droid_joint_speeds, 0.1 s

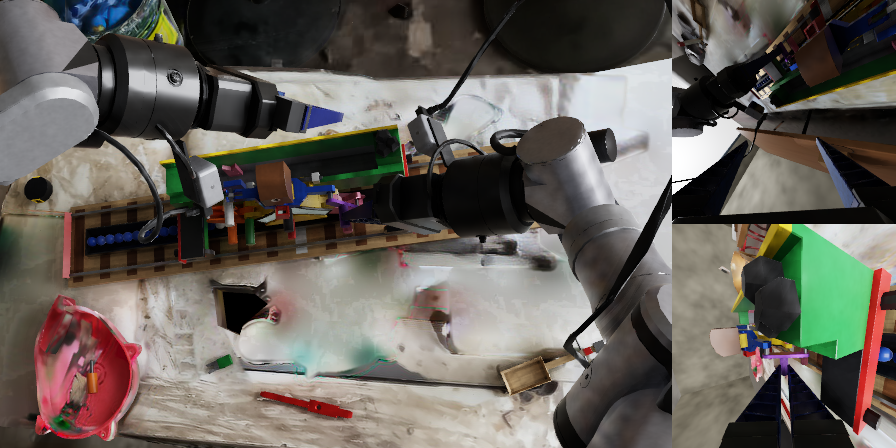R joints -40 -36 49 -43 -132 61 -124, 367 -84 79, 12 86 -50, 7 -51 -86, 11. L joints -60 38 -54 -89 -109 -50 61, 450 -52 225, 20 -59 -78, 49 75 -44, 102. Camera 142 -205 855, 26 17 -95, 3 -99 -17

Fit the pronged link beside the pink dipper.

[0.03, -0.01, -0.02, -0.06, -0.01, -0.07, 0.02, 1.00, 0.00, 0.00, 0.00, 0.00, 0.00, 0.00, 0.00, 0.00]
